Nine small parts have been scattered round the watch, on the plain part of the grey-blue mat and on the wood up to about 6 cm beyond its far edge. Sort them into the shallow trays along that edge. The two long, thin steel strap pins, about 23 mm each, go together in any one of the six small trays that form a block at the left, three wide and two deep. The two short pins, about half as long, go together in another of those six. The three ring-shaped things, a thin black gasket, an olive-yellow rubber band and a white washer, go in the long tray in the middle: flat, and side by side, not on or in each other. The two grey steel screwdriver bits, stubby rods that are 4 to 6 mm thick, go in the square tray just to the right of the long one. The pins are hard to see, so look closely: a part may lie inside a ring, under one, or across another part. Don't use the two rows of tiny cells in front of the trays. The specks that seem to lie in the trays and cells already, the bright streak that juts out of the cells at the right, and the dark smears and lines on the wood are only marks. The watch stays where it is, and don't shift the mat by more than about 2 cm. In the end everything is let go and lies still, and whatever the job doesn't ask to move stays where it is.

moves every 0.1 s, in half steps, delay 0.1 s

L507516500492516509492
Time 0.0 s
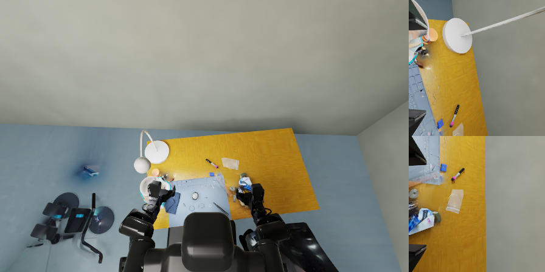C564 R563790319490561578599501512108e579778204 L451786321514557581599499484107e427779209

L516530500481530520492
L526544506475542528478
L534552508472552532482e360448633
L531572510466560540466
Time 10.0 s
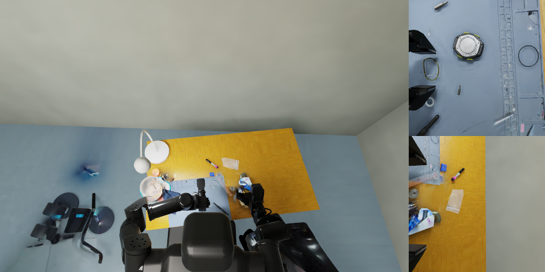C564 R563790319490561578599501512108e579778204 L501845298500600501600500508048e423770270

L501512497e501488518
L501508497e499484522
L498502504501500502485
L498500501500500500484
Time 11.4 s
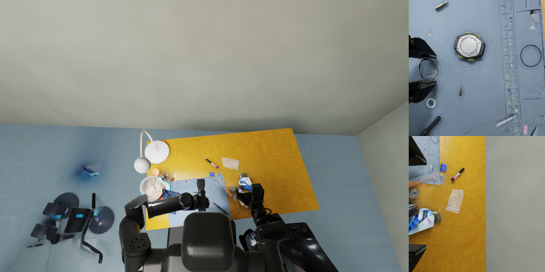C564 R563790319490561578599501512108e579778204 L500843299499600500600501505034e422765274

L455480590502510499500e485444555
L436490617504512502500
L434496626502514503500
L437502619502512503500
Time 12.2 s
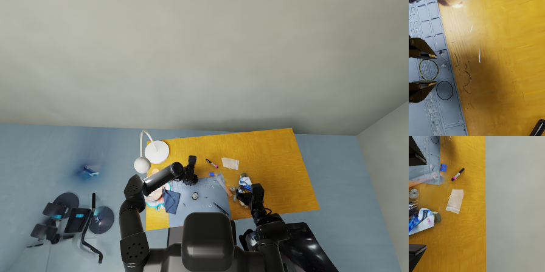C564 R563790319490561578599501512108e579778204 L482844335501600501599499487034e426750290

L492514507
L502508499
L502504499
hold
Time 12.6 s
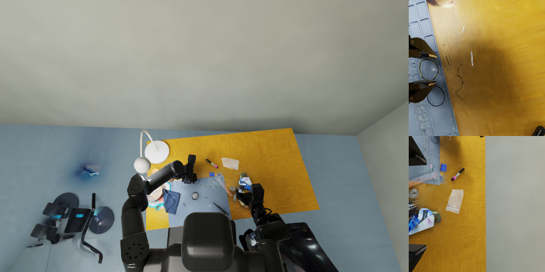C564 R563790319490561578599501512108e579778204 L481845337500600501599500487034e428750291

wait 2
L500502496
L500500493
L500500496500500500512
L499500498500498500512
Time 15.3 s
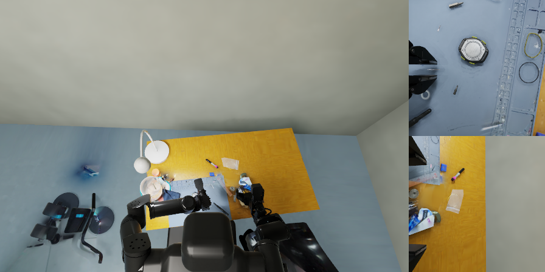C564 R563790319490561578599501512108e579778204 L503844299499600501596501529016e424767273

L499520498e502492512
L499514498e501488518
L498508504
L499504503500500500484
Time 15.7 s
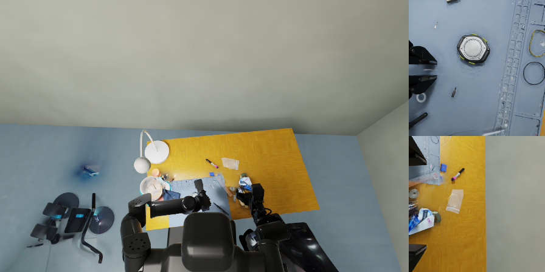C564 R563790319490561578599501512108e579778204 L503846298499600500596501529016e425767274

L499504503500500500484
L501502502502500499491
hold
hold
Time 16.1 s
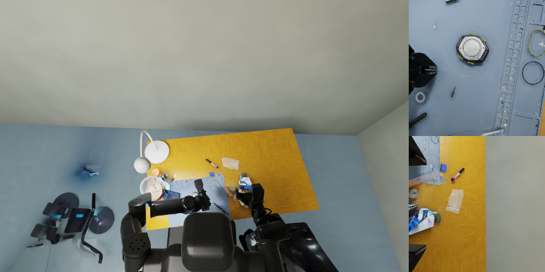C564 R563790319490561578599501512108e579778204 L503847299499600501596501529001e425766275

hold
L499492498
L499482498
L492476507500518500500
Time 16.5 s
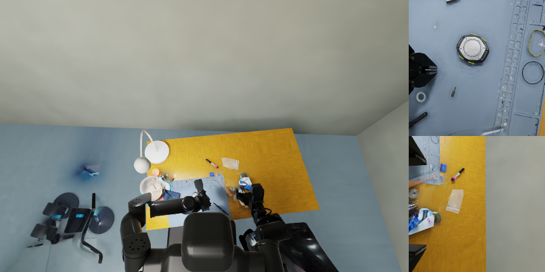C564 R563790319490561578599501512108e579778204 L503845298499600501596501529001e424765276

L487472517500536500500e484454544
L471476537502550499500e481436555
L458480552503558501500
L440486569504568502500
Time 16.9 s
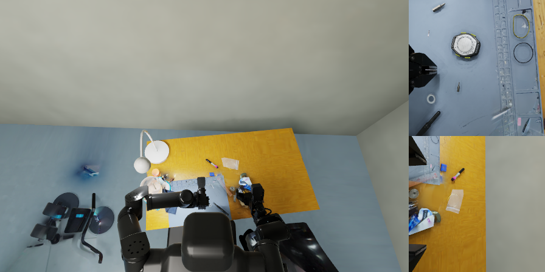C564 R563790319490561578599501512108e579778204 L499841302501600499600499494001e422756284

L434490577504578502500
L420492590505584504500
L421494591504588502500
L427494586504582502500e523452533
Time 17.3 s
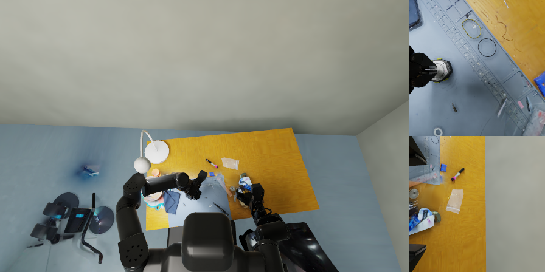C564 R563790319490561578599501512108e579778204 L485841317502600500577499436001e423743293

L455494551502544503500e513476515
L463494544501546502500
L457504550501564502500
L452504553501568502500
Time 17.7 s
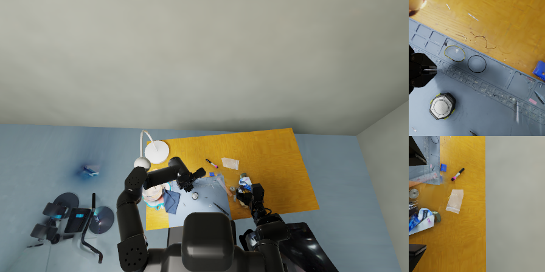C564 R563790319490561578599501512108e579778204 L475841328501600500545500411001e425736297

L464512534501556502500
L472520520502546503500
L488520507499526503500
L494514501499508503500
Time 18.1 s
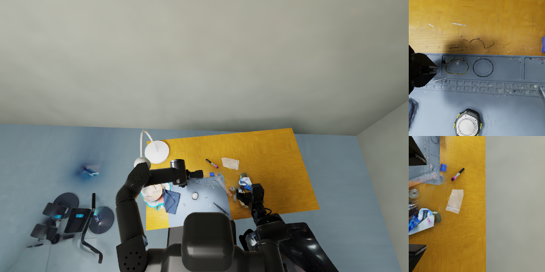C564 R563790319490561578599501512108e579778204 L470845333501600500514500401000e426731299

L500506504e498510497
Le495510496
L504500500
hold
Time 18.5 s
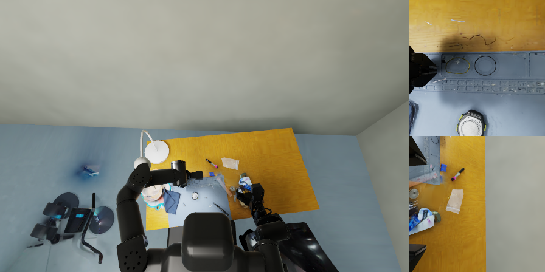C564 R563790319490561578599501512108e579778204 L470846333500600500513500401000e426731299

hold
L502498503
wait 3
L500490500
L500480500
L502484503504480495500
L505492504509460492500
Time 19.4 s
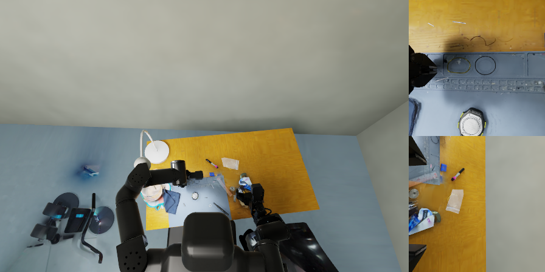C564 R563790319490561578599501512108e579778204 L470843334501600502519502402000e424732298

L506498499511444491500
L511498499512434489500
L512500500514420485500
L511502499516410484500e458588430
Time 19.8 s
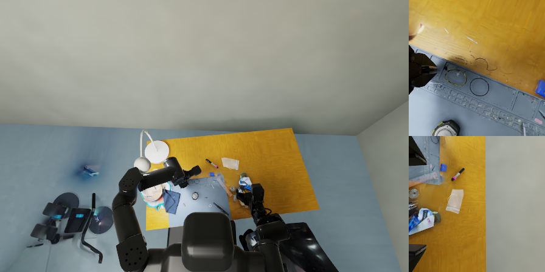C564 R563790319490561578599501512108e579778204 L471842334504599514562509422000e417742291

L510504497516406484500e460592417
L512506493517404481500
L512508489513416483500
L510508485510428485500
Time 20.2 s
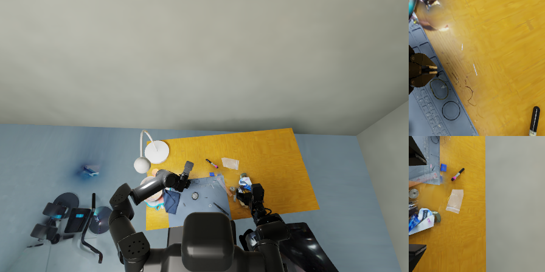C564 R563790319490561578599501512108e579778204 L473842335500596530598507479000e411756277

L508506491509442488500
L506506490508450491500
L507504492504474495500e508528470
L509502492501494497500
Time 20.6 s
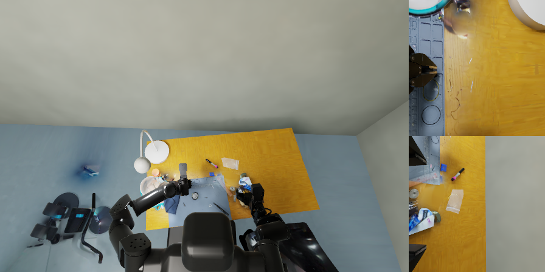C564 R563790319490561578599501512108e579778204 L474843334495594535599501513000e410763269

hold
hold
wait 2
L502506499
L502512499
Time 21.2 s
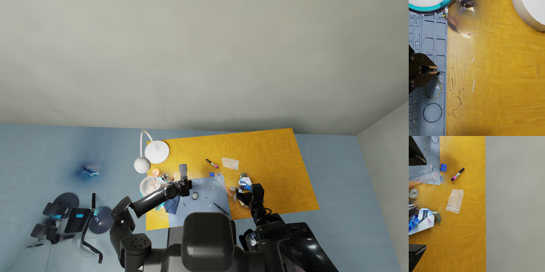C564 R563790319490561578599501512108e579778204 L474843334495594535599500514000e411765267

L500512496
L500512493
L500508493
L502506492
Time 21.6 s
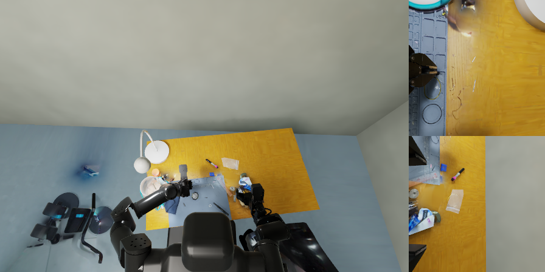C564 R563790319490561578599501512108e579778204 L474845333495594535599500514000e412765267

L501506490
L501506490
L500504488
L500502488
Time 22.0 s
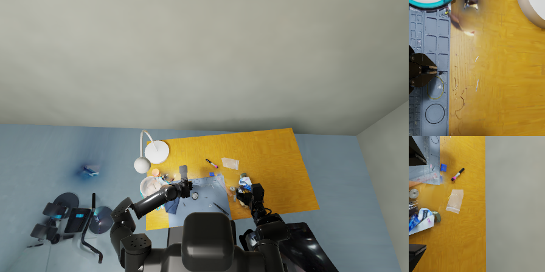C564 R563790319490561578599501512108e579778204 L474845332495593535599500514000e411766266

L499504487
L499504487
L498504485
L500504484
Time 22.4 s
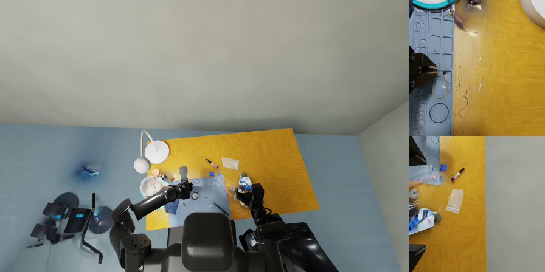C564 R563790319490561578599501512108e579778204 L475845330495593535599500514000e411766265

L499496491
L498486497
L499488498495520503514
L500494500491538505506
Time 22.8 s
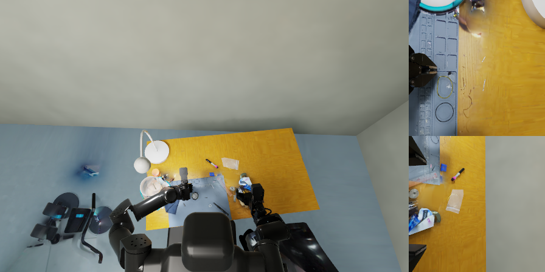C564 R563790319490561578599501512108e579778204 L475844328497594533600501508002e410764267

L497496502489554509506
L496496500488562511500
L495494503486574512508
L497496499483586514507
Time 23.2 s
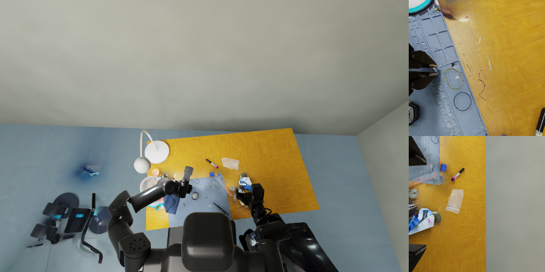C564 R563790319490561578599501512108e579778204 L476844327504597524592505462008e411757276

L495492503484588516509e541456568
L495492503484586516506e544450565
L499494498485576513500
L496494498487570514500
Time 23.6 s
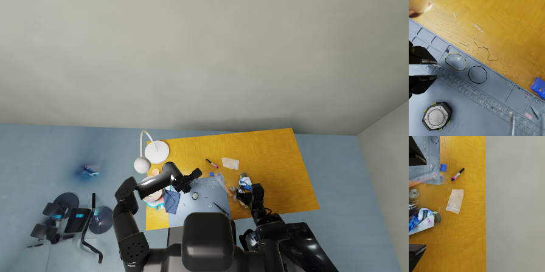C564 R563790319490561578599501512108e579778204 L476843327506599508552504415017e418747288

L494496494489560513500
L494496497490550510500
L491498501495526507500
L491500501500508504500
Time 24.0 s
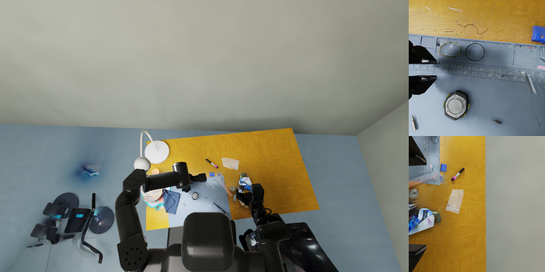C564 R563790319490561578599501512108e579778204 L476842326501600500521500402017e423739295

L495502499
hold
hold
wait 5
L499500503503480498500
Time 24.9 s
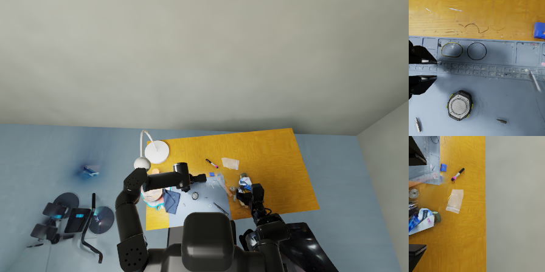C564 R563790319490561578599501512108e579778204 L475842326500600501520500402017e422739295

L501500506508462493500
L504502507510444490500
L506504506512436489500
L505504509514422485500
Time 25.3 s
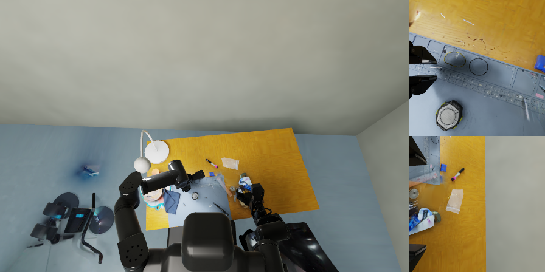C564 R563790319490561578599501512108e579778204 L475842328503599511554507416017e419747288

L503506510516412484500
L499508510516408484505
L501510506514410485505
L504508502513420486500
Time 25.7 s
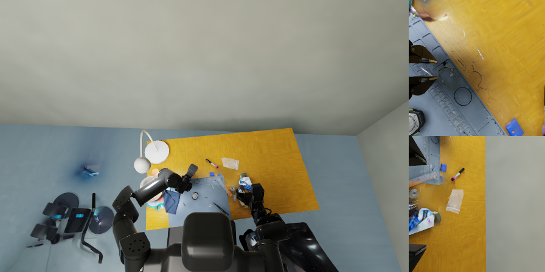C564 R563790319490561578599501512108e579778204 L475843332501596527594508467021e414761275

L503506498513430486500
L502504499512442489500
L502506496508452491500
L506508494503476494500e516526468
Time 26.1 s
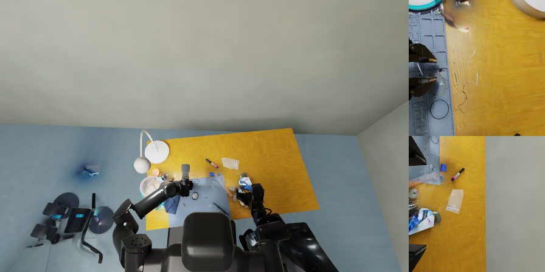C564 R563790319490561578599501512108e579778204 L475843333495594535599501511021e414769264

L505512493499494498500e512516484
L501512497
L500510500
L501506497
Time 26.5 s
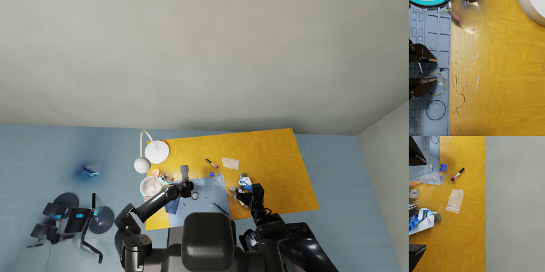C564 R563790319490561578599501512108e579778204 L476845333494594535599501514021e416771261

L503502498
L503502498
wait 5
L501502497
L500504496
L500502496
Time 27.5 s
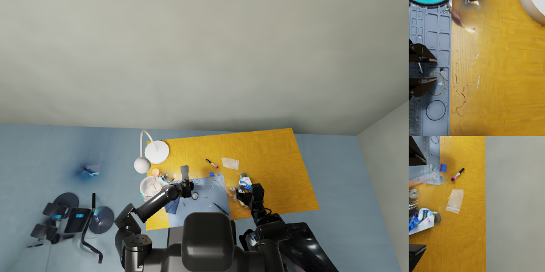C564 R563790319490561578599501512108e579778204 L476846332495594535599501514022e416771261

L500502496
L500502496
L500504496
L501504497
L501502497
L501502497
L501502497
L501502495
L500502493
L501502490
L501502490
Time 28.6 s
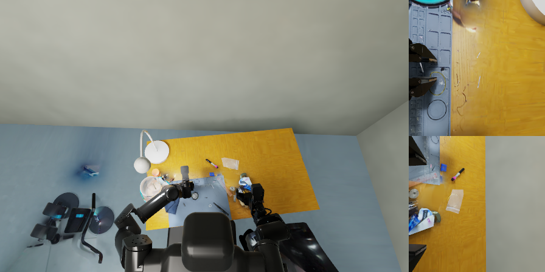C564 R563790319490561578599501512108e579778204 L476846332495594535599500514022e416772261

L503502489
L504502486
L506502487
L507502489
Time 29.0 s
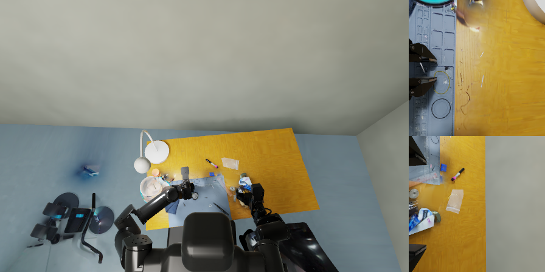C564 R563790319490561578599501512108e579778204 L477846330495594535599500514022e416772260

L507502489
L510502490
L508494493
L504484495
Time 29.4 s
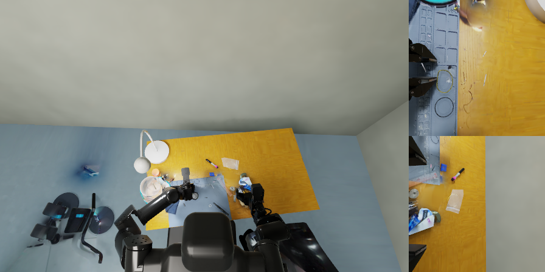C564 R563790319490561578599501512108e579778204 L478846328494594534599501514022e416771261

L497482495479524500500
L490486494462548501500
L477480513461554504500
L480482509459554505500
